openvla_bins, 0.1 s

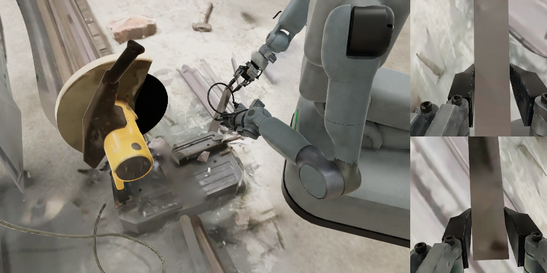R 115 -212 1504, -69 69 23, -71 -60 -36, 29. L 55 -64 1379, -43 -5 90, 71 60 37, 29. Camera 1096, 0 -65 -76

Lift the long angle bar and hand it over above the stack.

129 128 127 127 127 127 130 128 128 129 128 128 128 0
